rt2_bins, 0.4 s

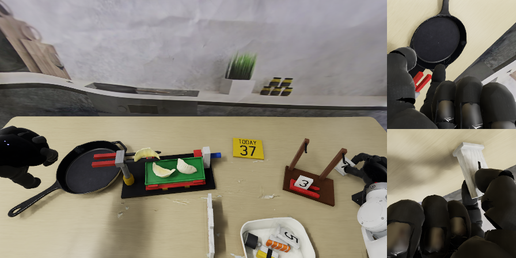R 551 -513 48, 70 38 -60, -49 87 -2, 7, tips -29 -155 181, -15 -163 178, -26 -129 97, -21 -133 86, 2 -125 79. L 413 332 222, 0 8 -100, 100 0 0, 33, tips -39 128 201, -18 166 196, -20 121 110, -9 124 99, -1 121 84. Camera 163 -12 615, 70 1 -72, 0 -100 -1

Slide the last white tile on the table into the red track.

0 128 128 147 128 128 128 255 128 128 128 128 128 128 128 128 128 128 128 128 128 128 128 128 128 128 128 128 128 169 128 128 128 128 128 128 128 128 128 128 128 128 128 128 128
